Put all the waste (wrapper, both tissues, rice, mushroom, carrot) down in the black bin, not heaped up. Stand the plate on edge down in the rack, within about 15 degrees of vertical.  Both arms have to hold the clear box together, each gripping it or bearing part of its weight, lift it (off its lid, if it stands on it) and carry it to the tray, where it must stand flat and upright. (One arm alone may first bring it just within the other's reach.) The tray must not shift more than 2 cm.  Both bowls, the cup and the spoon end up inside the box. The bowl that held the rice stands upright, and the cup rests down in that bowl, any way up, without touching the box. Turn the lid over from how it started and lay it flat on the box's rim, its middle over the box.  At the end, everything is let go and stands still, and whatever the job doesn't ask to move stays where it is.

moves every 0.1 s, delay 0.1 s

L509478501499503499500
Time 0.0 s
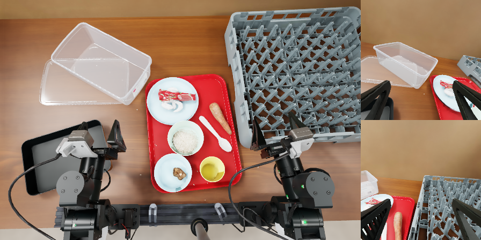C572 R560650302478497597597498522094 L447653296503510599597476499094

L519456502497507498500
L530456504492508496500
L534468506488506494500
L535493507482503495500
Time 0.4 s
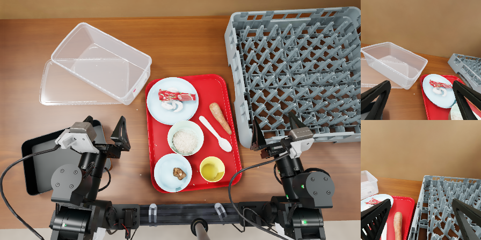C572 R560650302478497597597498522094 L458643297518520596595472488094

L532502507481500495500
L518499506488497496500
L518500504490496497500
L524503503488498498500
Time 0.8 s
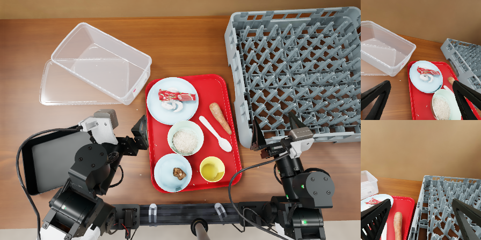C572 R560650302478497597597498522094 L468647297523539589594468490094

L523503503489499498500
L523506503489498498460
L527508501488499499460
L525507501489500499460
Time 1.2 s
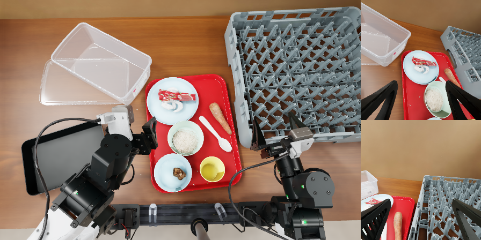C572 R560650302478497597597498522094 L478652297525554580594467492055

L525511500489500500475
L527514499488501501486
L526511500490501501500
L522518501489501503500
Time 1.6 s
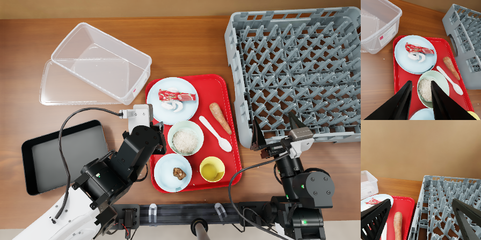C572 R560650302478497597597498522094 L487660296525568569595470495030

L520520501489502503500
L519522501489503503500
L511519501492502502500
L504514502496500501500
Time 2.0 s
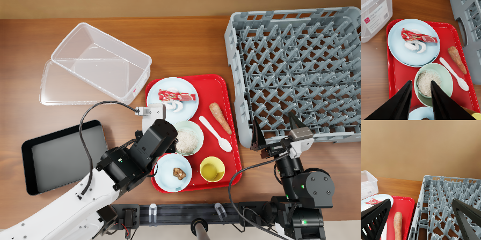C572 R560650302478497597597498522094 L491669296522578559597475497030

L501510504
L499511503499499500500
L495515501497499501500
L493516501497499502500
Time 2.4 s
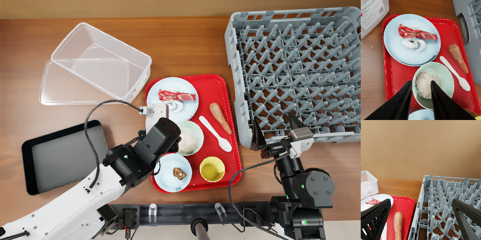C572 R560650302478497597597498522094 L491671297522578558597475497030

L493513501
L494513501498499502500
L494513501498500502500
L495512501
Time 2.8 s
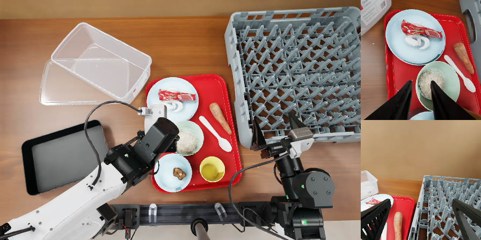C572 R560650302478497597597498522094 L490674297521579558597475499030

L495509500
L496507500
L497506500
L497506500
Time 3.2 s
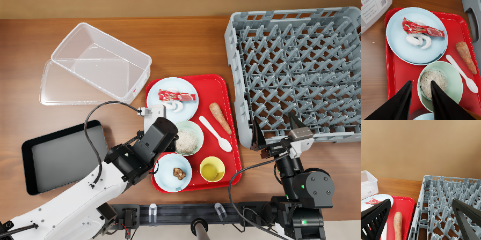C572 R560650302478497597597498522094 L489675297521579557597475499030

L497505500
L497505500
L497505500
L497505500
L497505500
L497505500
L498504500
L499503500
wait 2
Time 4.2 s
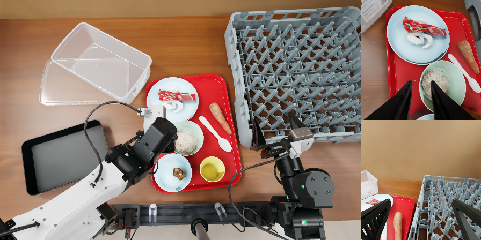C572 R560650302478497597597498522094 L489676297520580557597476499030

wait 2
L506513499499501500500
L512524497499503500500
L510524494498503501500
L508523493498502502500
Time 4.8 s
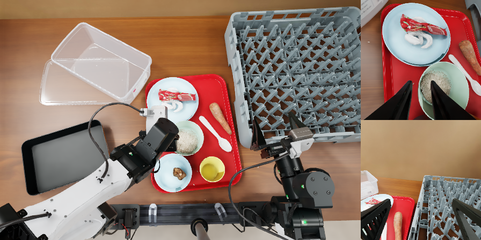C572 R560650302478497597597498522094 L490682297520580556597477498030

L509518496
L507518496
L504517495
L504513497
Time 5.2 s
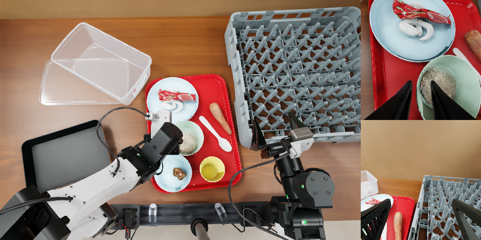C572 R560650302478497597597498522094 L493688297522581555597476496030

L503510497
L502507498
L499503500
L496501503501497500500
